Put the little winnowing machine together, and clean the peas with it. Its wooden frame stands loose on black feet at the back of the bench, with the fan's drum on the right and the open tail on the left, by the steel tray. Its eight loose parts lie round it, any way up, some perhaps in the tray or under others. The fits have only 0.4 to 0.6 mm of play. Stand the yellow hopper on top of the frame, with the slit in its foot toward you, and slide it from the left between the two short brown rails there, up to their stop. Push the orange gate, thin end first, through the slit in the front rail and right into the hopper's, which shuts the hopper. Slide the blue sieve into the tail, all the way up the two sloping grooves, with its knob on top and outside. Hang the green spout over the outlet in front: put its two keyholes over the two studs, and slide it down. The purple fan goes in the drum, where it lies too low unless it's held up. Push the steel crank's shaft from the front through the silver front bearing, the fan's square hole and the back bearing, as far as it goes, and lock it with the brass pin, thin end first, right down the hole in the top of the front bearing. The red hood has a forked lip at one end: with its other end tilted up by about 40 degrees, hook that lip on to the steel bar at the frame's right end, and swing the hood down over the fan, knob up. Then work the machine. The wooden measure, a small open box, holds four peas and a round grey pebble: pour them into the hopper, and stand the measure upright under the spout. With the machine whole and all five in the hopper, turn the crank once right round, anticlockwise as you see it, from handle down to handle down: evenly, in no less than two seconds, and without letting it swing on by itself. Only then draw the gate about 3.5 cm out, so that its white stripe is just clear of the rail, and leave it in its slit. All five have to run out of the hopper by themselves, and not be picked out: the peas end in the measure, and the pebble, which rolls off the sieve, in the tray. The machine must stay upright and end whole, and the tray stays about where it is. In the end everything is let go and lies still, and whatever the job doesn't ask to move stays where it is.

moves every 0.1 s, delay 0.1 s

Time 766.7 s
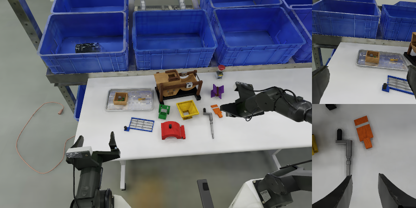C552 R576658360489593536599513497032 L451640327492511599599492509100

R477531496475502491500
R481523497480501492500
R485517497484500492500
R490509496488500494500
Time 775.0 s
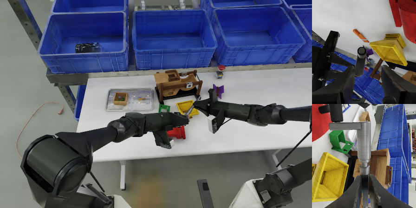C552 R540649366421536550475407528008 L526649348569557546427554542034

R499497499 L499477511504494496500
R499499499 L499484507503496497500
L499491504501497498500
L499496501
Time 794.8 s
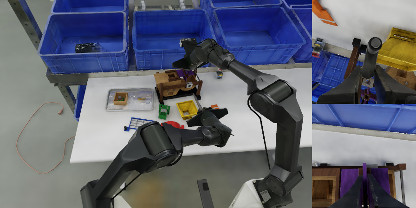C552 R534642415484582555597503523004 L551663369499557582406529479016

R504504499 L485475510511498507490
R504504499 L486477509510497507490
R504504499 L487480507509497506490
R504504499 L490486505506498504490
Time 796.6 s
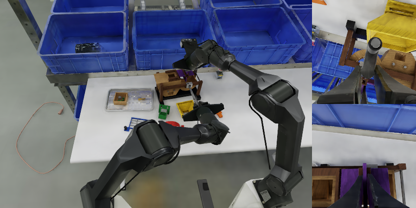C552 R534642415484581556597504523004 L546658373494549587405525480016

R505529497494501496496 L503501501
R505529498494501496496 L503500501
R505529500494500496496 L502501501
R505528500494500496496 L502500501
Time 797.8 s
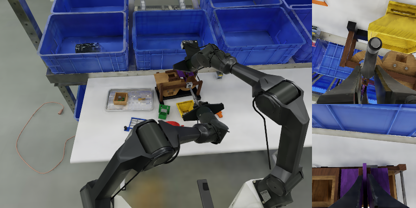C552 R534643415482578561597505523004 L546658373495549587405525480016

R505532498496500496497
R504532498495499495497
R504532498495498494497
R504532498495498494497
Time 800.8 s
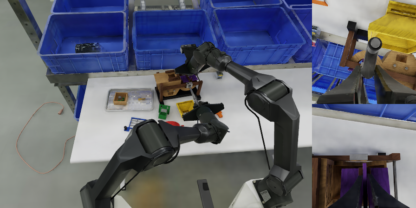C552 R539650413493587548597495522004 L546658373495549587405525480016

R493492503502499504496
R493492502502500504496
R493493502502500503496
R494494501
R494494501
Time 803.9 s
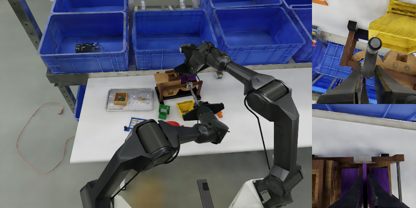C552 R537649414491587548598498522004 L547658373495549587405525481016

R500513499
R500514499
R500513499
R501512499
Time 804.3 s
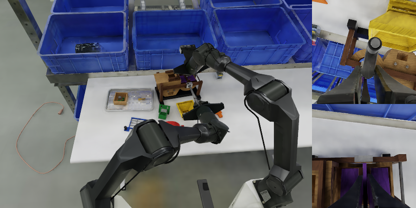C552 R537650414490587549598499521004 L546657374495548587405525481016

R501512500
R501512500
R501513501
R501513502
R501513501499500498496
R501514501500500499496
R501515499502500499496
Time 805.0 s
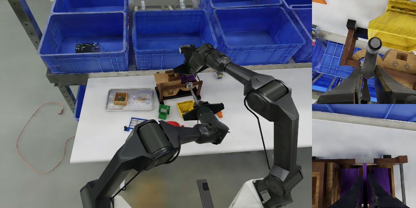C552 R536650414490586550598499521004 L546658374494548588405524481016

R502516497503500499496
R503516496504500499496
R503516495504500499496
R503516496
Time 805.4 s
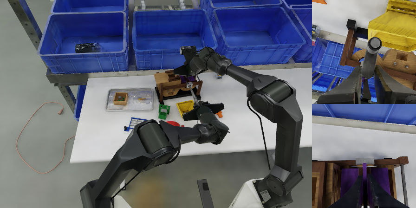C552 R536651414488583555598500521004 L546658374494548588405524481016

R503515497
R503515498498500497496
R503515498497500497496
R503515498497500497496
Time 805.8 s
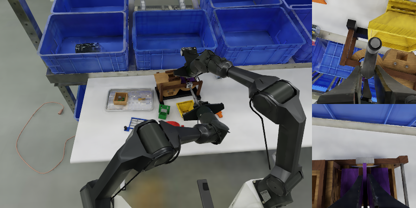C552 R536651414488581558598500521004 L546658373494548588405524481016

R503514498497500497496
R503514498497500497496
R502513498498500497496
R502512498498500498496
R502512498498500498496
R503512499497499498496
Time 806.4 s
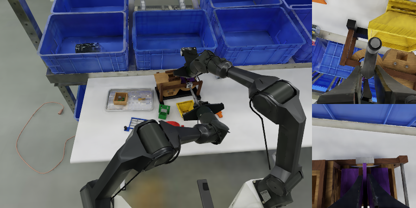C552 R536651414488581558598500520004 L546658373494548588405524481016

R503512499497499498496
R503512499497499497496
R503512499497499497496
R503512499497499497496
R503512498497499497496
R503512498497499498496
R502507499494499497496
R502501500491499496496
R503497499490500496496
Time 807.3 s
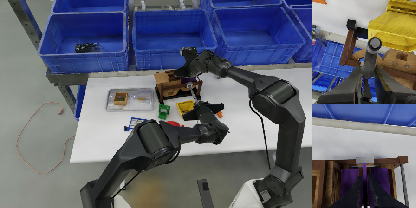C552 R536651414488582557598499521004 L546658373494548588405524481015

R503494497490501497496
R503493497493501499496
R503492496495501499496
R503493496497501500496
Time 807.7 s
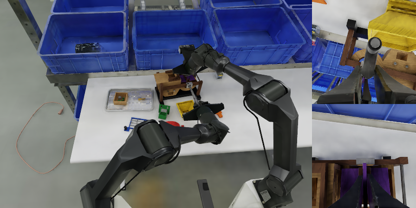C552 R536650414491586550598498522004 L546658373494548588405524481015

R503493497
R502493498
R502493498
R502492498
R502492498
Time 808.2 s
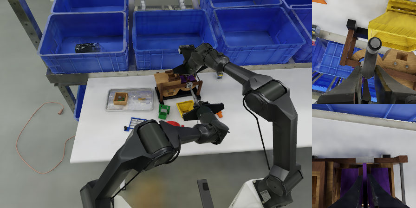C552 R536650414492587549598497522004 L546658373494548588405524481015

R502493499
R501493500
R500494501
R500494501
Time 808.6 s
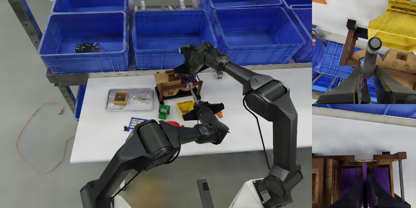C552 R537650413492588547598498521004 L546658373494548588405524481015

R500494501
R500495501
R500495501
R500495501
R499496501
R499497501
hold
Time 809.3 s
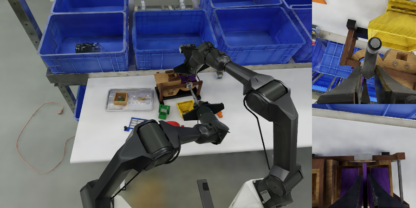C552 R537649413492588547598498521004 L546658373494548588405524481015

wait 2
R501503499501499500496
R502506499501498501496
R502509499
R502512500
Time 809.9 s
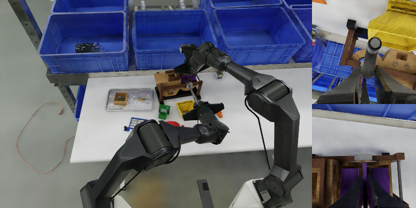C552 R537649413491587548598498522004 L546658373494548588405524481015

R500512500
R499512500
R500512500
R501513500
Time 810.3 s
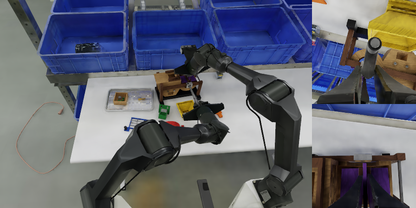C552 R537650413490586549597499522004 L546658373494548588405524481015

R500513501
R500513502
R500513502
R500513503
R500514503500501499496
R500515502
R500516501502500500496
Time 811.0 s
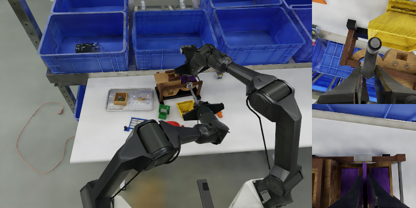C552 R537650414489586550597499522004 L546658373494548588405524481015

R500517499504500500496
R500517497505500500496
R500518496504500500496
R500519497
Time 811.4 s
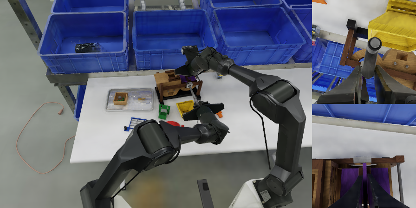C552 R537650414488582556598500522004 L546658373494548588405524481015

R500519498
R500520499
R500520499498499497496
R500519499498499498496
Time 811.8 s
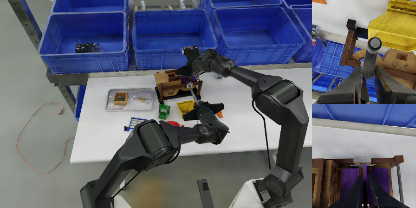C552 R538650413487581558598500522004 L546658373494548588405524481015

R500515498
R500505497
R500505497
R500504498
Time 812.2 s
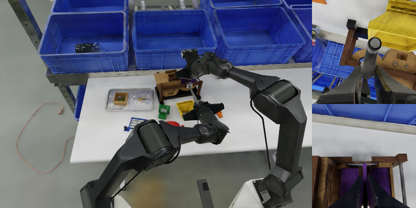C552 R538653414487581557597499523004 L546658373494548588405524481015

R500504498
R500504498
R500504498
R500504498
R500503498
R500503498
R500503498
R500503499
R501503499
R501503499
R500502498
R500503498
R500497499495501498496
R501492499490501497496
R501488498489500496496
R502484497490499497496
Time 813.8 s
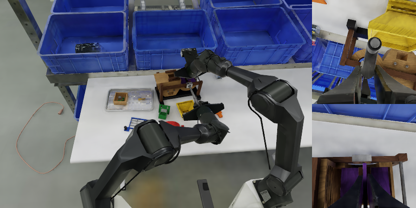C552 R538653414490584553598499521005 L546658373494548588405524481015

R501483497494499498496
R501481497
R501481498
R501482498
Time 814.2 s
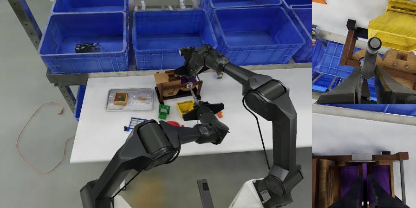C552 R537653414492588546598498521004 L546658374494548588405524481015

R501481498
R501481498
R501481498
R501481498
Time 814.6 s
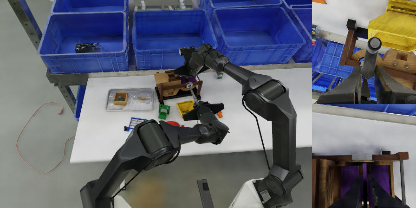C552 R537653414492589546598498521004 L546658374494548588405524481015

R500482499
R500483499
R500484499
R500485500
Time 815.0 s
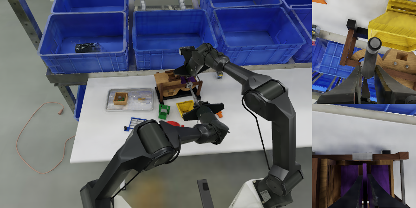C552 R537653413492589545597498522004 L546658374494548588405524481015

R500487500
R500491501
R499502502
R498508506
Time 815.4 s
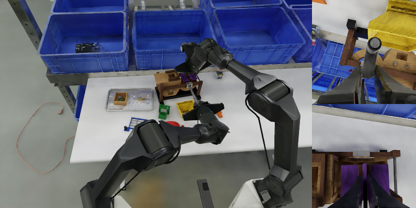C552 R538647412492589545597497523004 L546658374494548588405524481015

R498508506
R498508505
R498507504
R500505503
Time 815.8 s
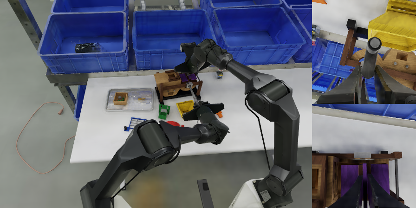C552 R538648412491588546597498523004 L546658374494548588405524481015

R501503502
hold
hold
hold
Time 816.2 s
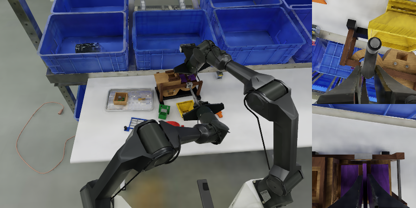C552 R537649413491588546597498523004 L546658374494548588405524481015

R502503498496501499496
R502506495491501498496
R502508495491501498496
R503508495494500499496
R503509495496499499496
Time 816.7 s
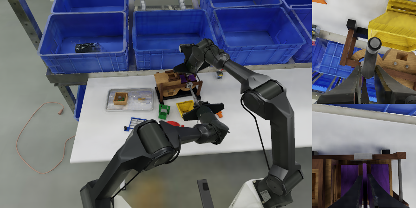C552 R537650413492590542598499522004 L546658374494548588405524481015

R502511495496499499496
R502512494496499499496
R502511494496499499496
R502509495496499498496
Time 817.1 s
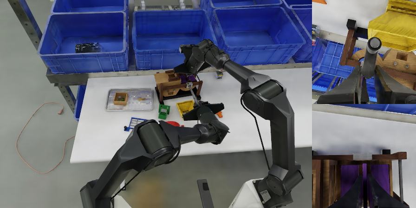C552 R537651413492590542598499522004 L546658374494548588405524481015

R501507497496499498496
R501507497497500498496
R501507498497499499496
R501507497
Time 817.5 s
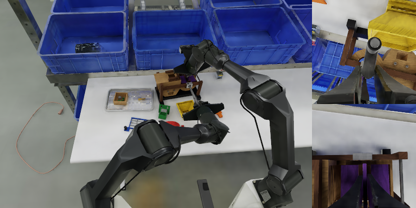C552 R537652413492591541598499522004 L546658374494548588405524481015

R501508497499499499496
R501509496501499500496
R501510495503499500496
R501509495504499500496
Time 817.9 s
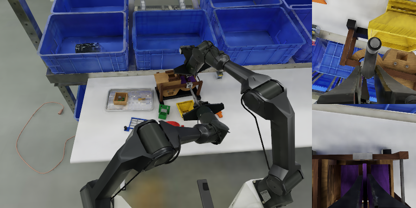C552 R537653413491590543598499522004 L546658374494548588405524481015

R501505494505500500496
R501505495
R501504496
R501505497
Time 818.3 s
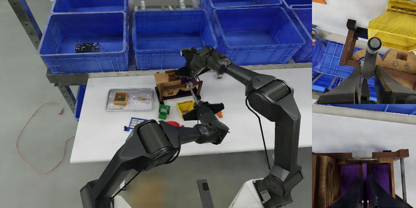C552 R538653413490587548598500521004 L546658374494548588405524481015

R501505497
R501505497
R501505497
R501504497
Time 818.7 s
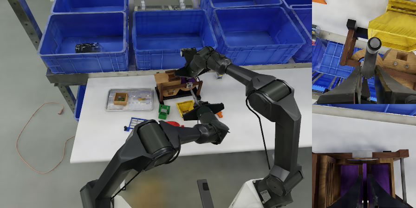C552 R538653413490587548598499522004 L546658374494548588405524481015

R501504497
R501504497
R501504497
R501504497
R501503498
R501503498
R501503498
R501503498
R501503498
R501503498
R501502499
R501502499
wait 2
L501500498500500502490
L502500497500501504490
L501500497500500503490
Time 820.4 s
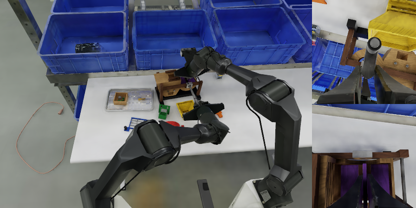C552 R538653413490587549598499522004 L547657373494548588405523481015

hold
hold
hold
hold
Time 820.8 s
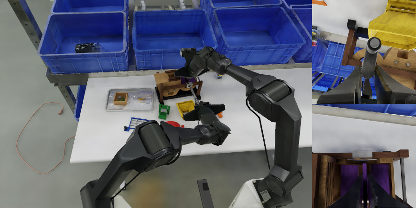C552 R538653413490587549598499522004 L547657373494547588404521482015

hold
hold
hold
hold
L499502500
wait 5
R501501498 L499502501
R502502496 L499502503
R502502496 L499502503
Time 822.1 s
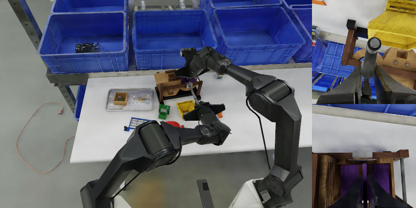C552 R538653413490587549597499522004 L547657373493547588404521481015

R502502496501500500496 L499501504
R502502497 L499500505
R502502498501501500496 L500500506
R502502498 L499500509
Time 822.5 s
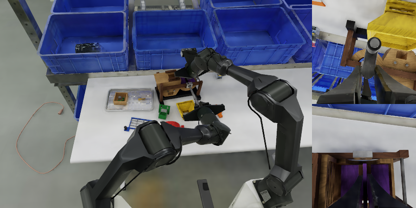C552 R538653412489586551597500523004 L547658373493547588404521481015

R502502499501501500496 L500499511
R502502499 L500498511
R502502499502500500496 L500498511
R502502499 L500498509
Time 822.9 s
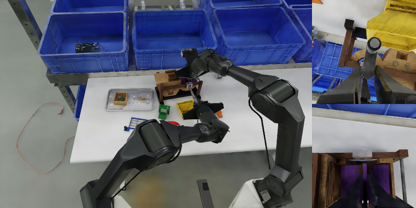C552 R538653412488585552598500522004 L546658375492548587404521480015

R502502499 L500498508
R502502499 L501498506
R502502499 L501498505
R502502499 L501498504
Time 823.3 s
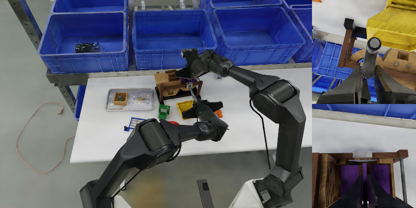C552 R538653412488584553598501522004 L546658376493548587404521480015

R502502499 L501498503
R502502499 L501498503
R502502499 L501498503
R502502499 L501498502
R502502499 L502499501
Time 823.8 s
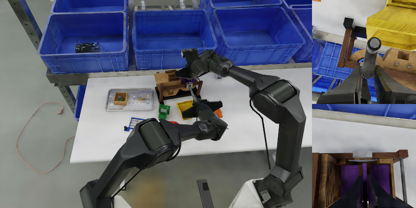C552 R538653412488584553598500522004 L546658377493548587404521480015

R502502499 L502499500
R502502499
R502502499
R502502499
R502502499
R500502499 L499499500
R498501500500500501496 L499499501500500501490
R498501500 L499499501
R498501500
R498501500
